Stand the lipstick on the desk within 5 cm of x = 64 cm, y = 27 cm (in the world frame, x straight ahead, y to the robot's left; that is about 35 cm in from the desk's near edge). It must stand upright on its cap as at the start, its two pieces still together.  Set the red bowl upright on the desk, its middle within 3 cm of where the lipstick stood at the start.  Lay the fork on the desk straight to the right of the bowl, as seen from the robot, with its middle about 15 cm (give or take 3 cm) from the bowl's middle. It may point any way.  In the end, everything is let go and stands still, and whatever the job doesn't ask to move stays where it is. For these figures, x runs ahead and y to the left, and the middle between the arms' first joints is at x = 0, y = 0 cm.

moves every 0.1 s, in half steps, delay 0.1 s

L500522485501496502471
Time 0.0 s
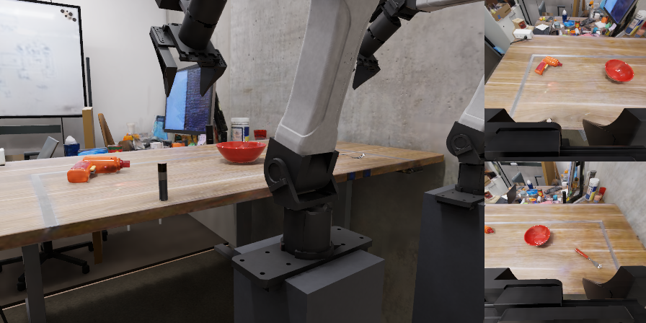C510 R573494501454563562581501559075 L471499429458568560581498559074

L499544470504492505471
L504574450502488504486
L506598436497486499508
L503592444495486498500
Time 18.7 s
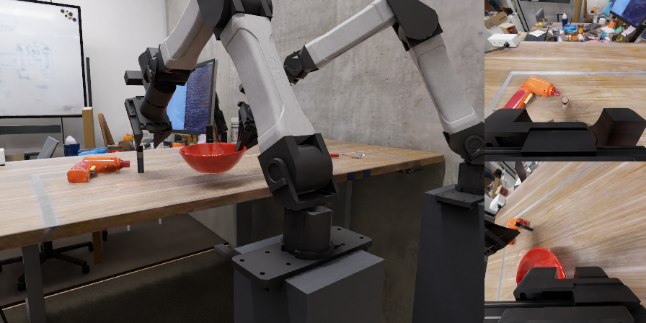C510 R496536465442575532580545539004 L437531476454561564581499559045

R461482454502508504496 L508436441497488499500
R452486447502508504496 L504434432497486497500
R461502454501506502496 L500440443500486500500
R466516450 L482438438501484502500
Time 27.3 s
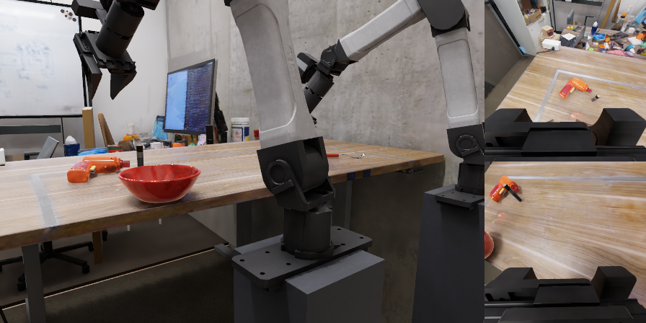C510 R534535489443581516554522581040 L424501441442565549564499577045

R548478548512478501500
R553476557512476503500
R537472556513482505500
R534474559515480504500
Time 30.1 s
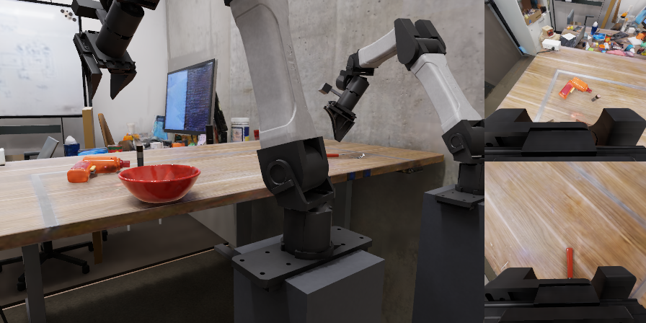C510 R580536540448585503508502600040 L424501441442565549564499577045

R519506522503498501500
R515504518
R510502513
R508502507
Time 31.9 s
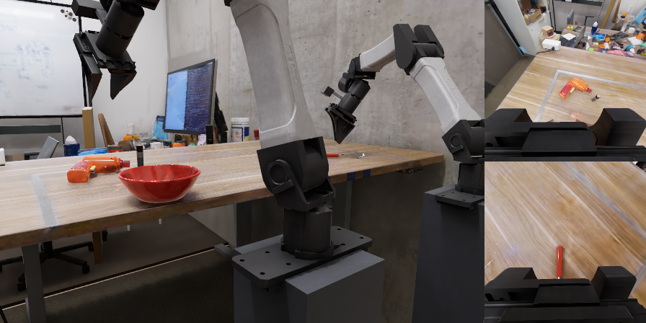C510 R582539547446584507507496600040 L424501441442565549564499577045

R478548477491502495500
R484542479491502495500
R486538480491502495500
R489538481491502495500
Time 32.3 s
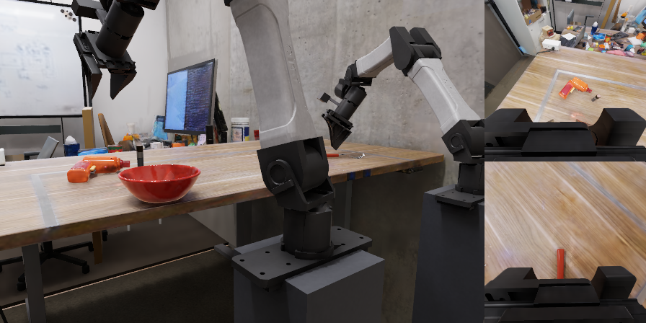C510 R579544547446584506507497600040 L424501441442565549564499577045

R489538481493500494500
R486540480493500494500
R488536479493500494500
R492530477491500495500
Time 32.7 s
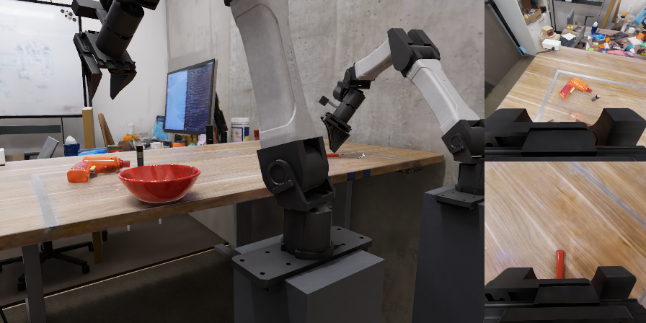C510 R578546547446584507507497600040 L424501441442565549564499577045

R494526478491502495500
R495524480493502494500
R495522480493502494500
R495522480493500494500
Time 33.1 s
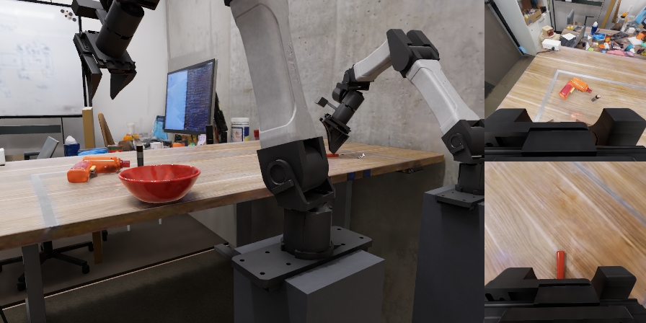C510 R577548546446584506507498600040 L424501441442565549564499577045

R497516484494500496500
R498510492
R502506495
R501504497
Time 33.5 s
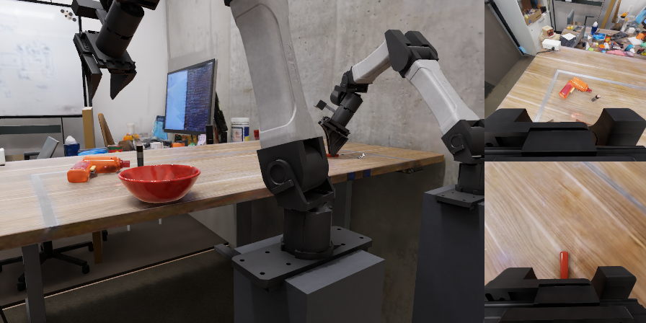C510 R577549544447585504507500600040 L424501441442565549564499577045

hold
hold
hold
R500500500500500500460
R500500500500500500460
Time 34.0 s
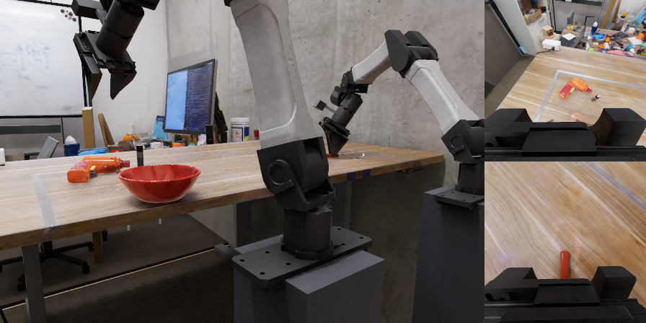C510 R577550544448585504508500600033 L424501441442565549564499577045

R500500500500500500474
R500500500500500500486
R500500500500500500486
R500500500500500500486
R499476498
R499454498
R493422494
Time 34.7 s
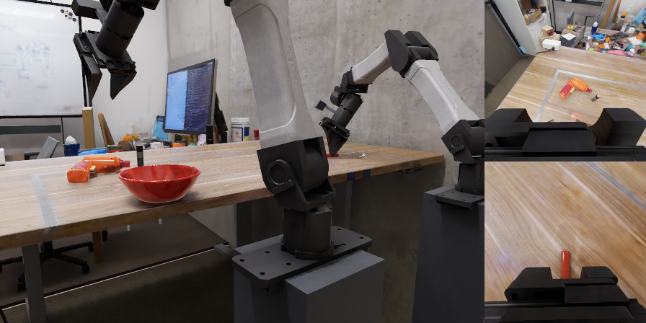C510 R577550543448586502508502600014 L424501441442565549564499577045

R481390502510500502490
R479398516515500504490
R483416521518500505490
R492432521518500505490
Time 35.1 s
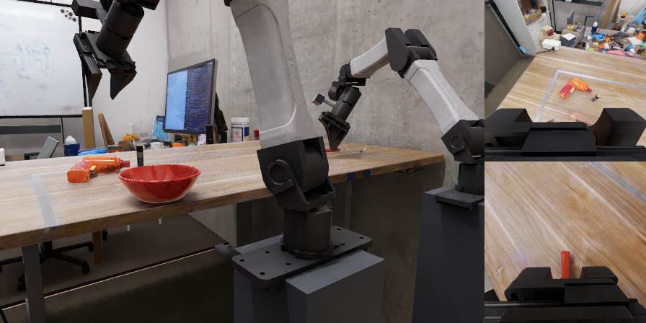C510 R576544540450586497507508599014 L424501441442565549564499577045

R497436521516502506490
R497436521516502506490
R497436521516502506490
R498442519515500504490
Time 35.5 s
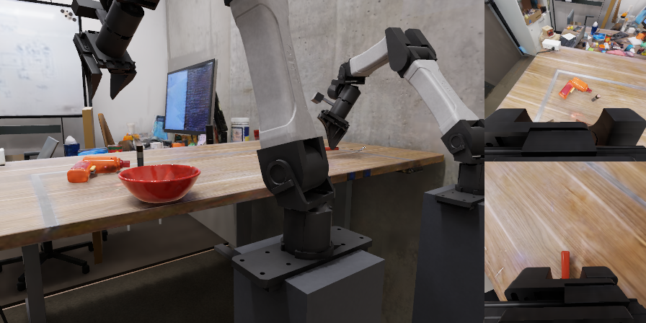C510 R575543540449586498507506600014 L424501441442565549564499577045

R499452512512500503490
R502472508507500501490
R501494502
R502510499
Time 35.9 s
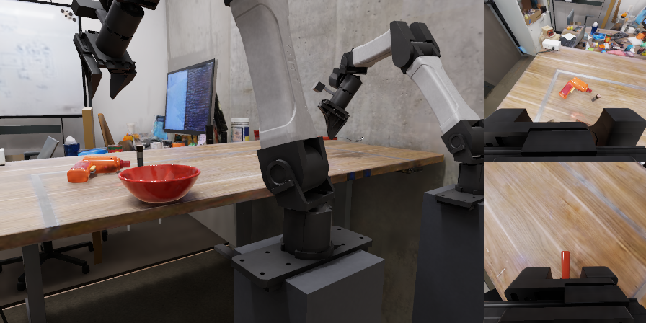C510 R575535542448585504507500600014 L424501441442565549564499577045

R504512498
R503512497
R501512497
R501512497
R502512499
R501512497
R501510497
R501510497
R480510476
R460510455
R452506443
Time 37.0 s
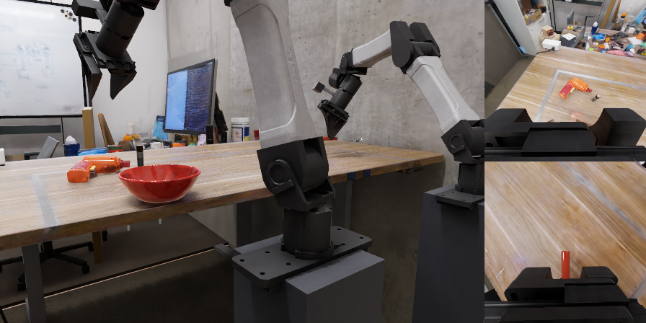C510 R574537542448585504508500600014 L424501441442565549564499577045

R441484433
R439468438504502505490
R439466433504504505490
R454472446
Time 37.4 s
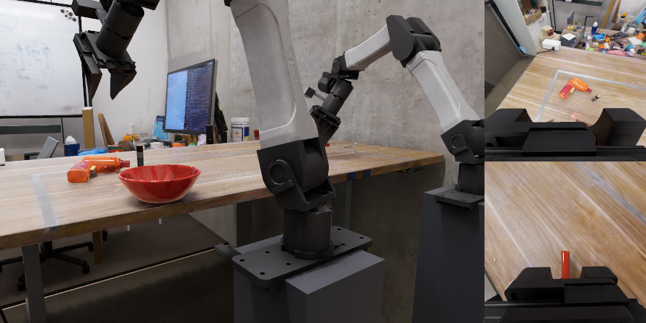C510 R565539532449586502506501600014 L424501441442565549564499577045

R454480442
R453486440
R447484432
R454482442
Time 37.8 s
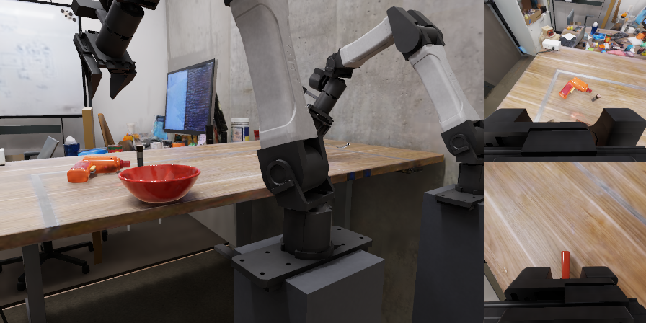C510 R556538523449586502506501600014 L424501441442565549564499577045

R455480444
R454482442
R448484434
R456484443
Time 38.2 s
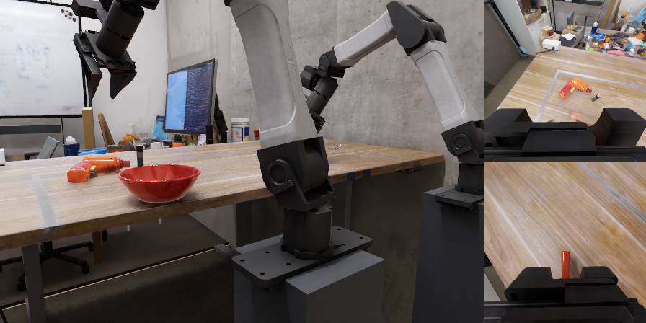C510 R548538515449586502506501600014 L424501441442565549564499577045

R456484443
R456484443
R449484436
R456484443
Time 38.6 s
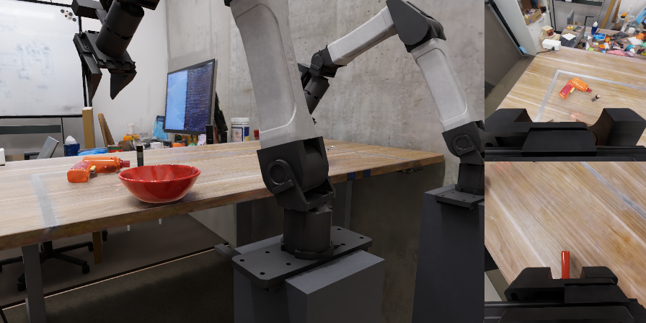C510 R539538506449586502506501600014 L424501441442565549564499577045

R456484443
R456484443502506504490
R450484435
R461484443
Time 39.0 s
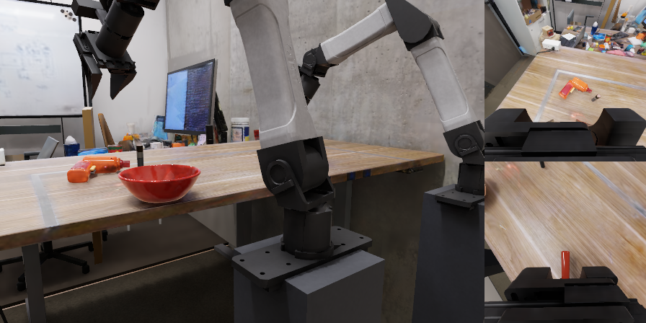C510 R531538497449586503506501600014 L424501441442565549564499577045

R459482444
R457482445
R446482439
R452482447
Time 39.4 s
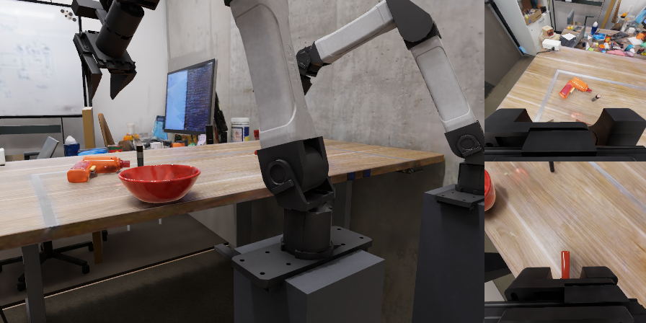C510 R524538487450587503506501600014 L424501441442565549564499577045

R447482452501504506490
R440482455501504506490
R428482449502504508490
R440492455
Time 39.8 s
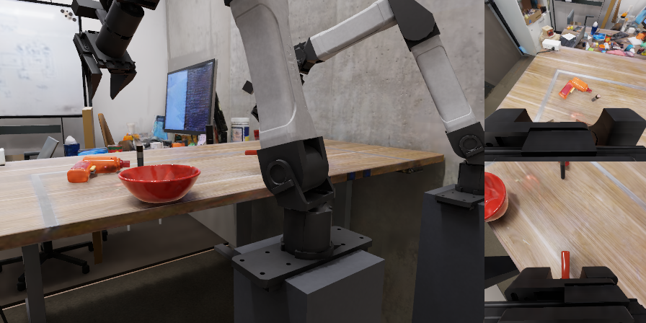C510 R516536478449586503506500600014 L424501441442565549564499577045

R443502451
R441506452
R432502443
R446500450
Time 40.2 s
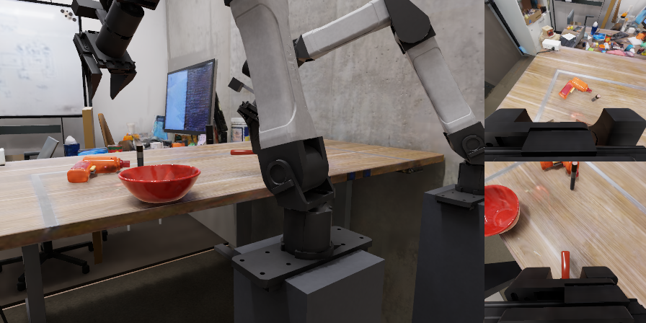C510 R507536470448585503506500600014 L424501441442565549564499577045

R448502449
R444504449
R435506444
R448506449
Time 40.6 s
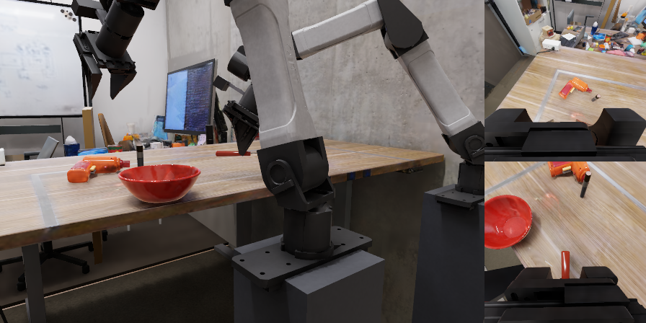C510 R499535461447585503506500600014 L424501441442565549564499577045

R450516448
R450524453
R448532453
R458532456
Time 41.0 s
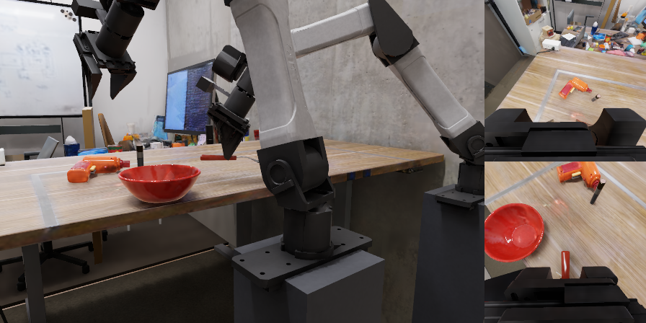C510 R490537453447585503506500600014 L424501441442565549564499577045

R472536467
R480536481
R482534490
R485534491
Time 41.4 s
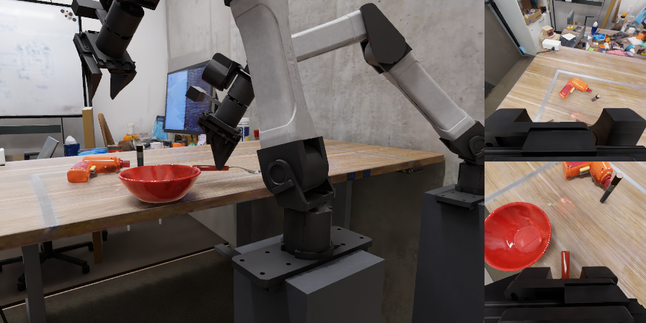C510 R486541448447585503507500600014 L424501441442565549564499577045

R490538487
R493538485
R498540486
R499542487
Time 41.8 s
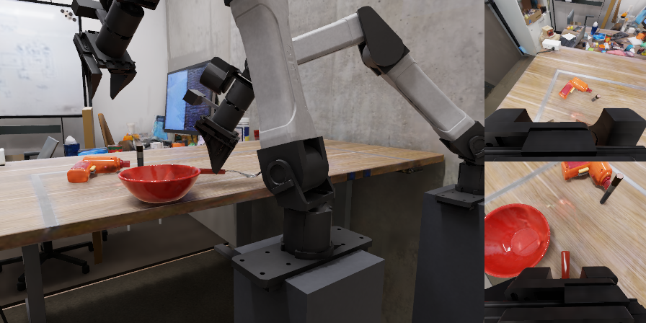C510 R484543448446584504508500600014 L424501441442565549564499577045

R504546489
R510550489498500492490
R512548488498500490490
R510542489498498492490
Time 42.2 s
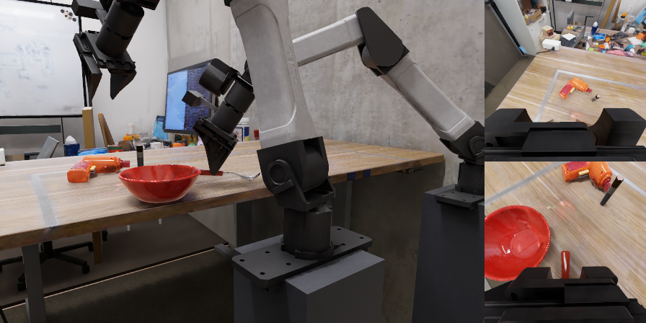C510 R483544448445583504508500600014 L424501441442565549564499577045

R508536488498498492490
R508534488499498494490
R508534488499498494490
R508530490499498494490
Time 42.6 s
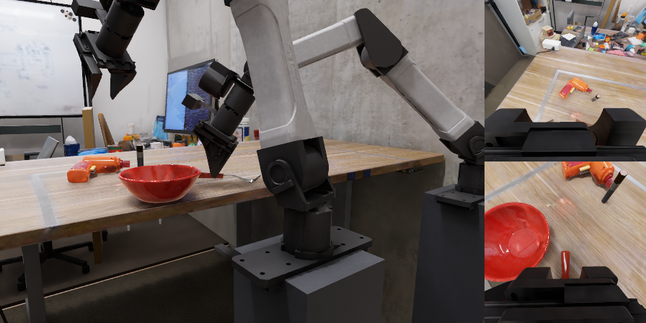C510 R484546448446584504508500600014 L424501441442565549564499577045

R506520493
R502508499
hold
hold
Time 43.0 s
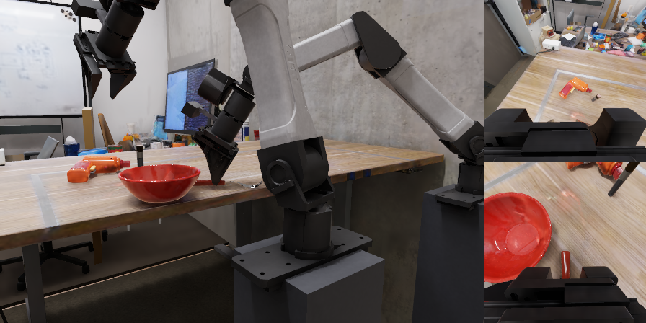C510 R485549447448585504507500600014 L424501441442565549564499577045

hold
R501498502500500500540
R501498502500500500540
R501498502500500500534
R500498500498500501513
hold
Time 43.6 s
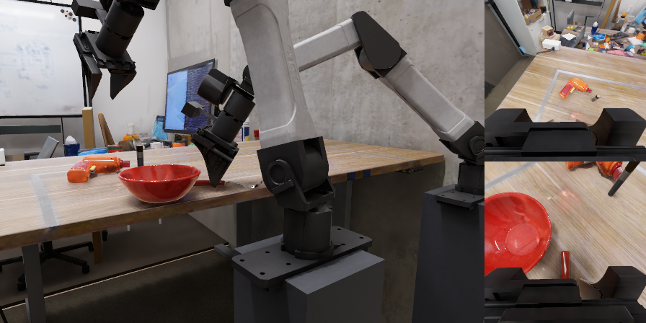C510 R485549447448585504507500600055 L424501441442565549564499577045

hold
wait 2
R505488502
R507476501
R513460499
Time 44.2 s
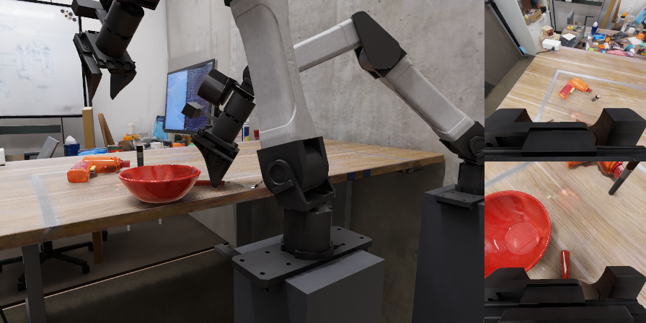C510 R485550447449586504507500600053 L424501441442565549564499577045

R514442498
R519406498
R521372497502500508500
R512336497502500514500
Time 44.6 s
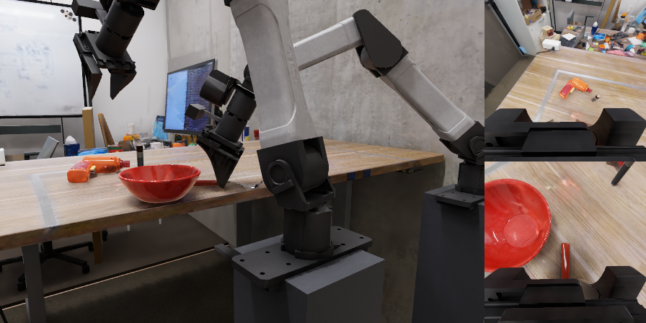C510 R490549446454589503507501600053 L424501441442565549564499577045

R492352502503500521500
R482338504503500525500
R486374504502500519500
R486402502502500519500
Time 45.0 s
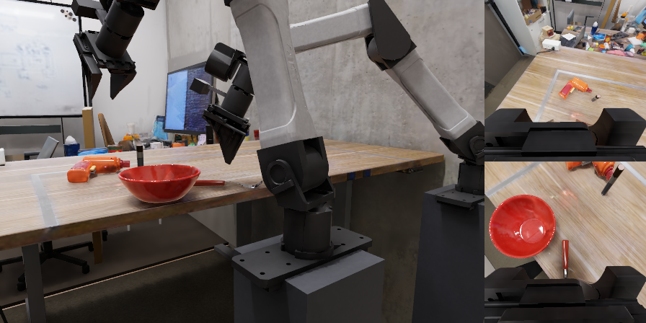C510 R493535446455589503507501600053 L424501441442565549564499577045

R484426503502500519500
R489436501502500514500
R489436501502500514500
R489436501502500514500
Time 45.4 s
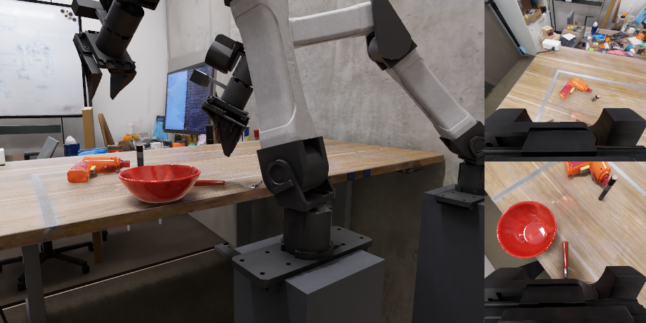C510 R492532446453588503507500600053 L424501441442565549564499577045

R490440502502500514500
R492452502501500513500
R496474502501500506500
hold
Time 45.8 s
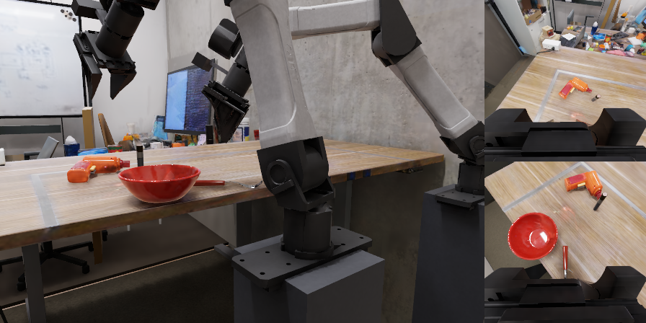C510 R491523446447585504507500600053 L424501441442565549564499577045

R500514500
R502516499
R502516499
R502516499
R502516499
R502514499
R502514499
R502514499
R502514499
R502514499
R503514501
R503514501
R502514499
R502512499
R502512499
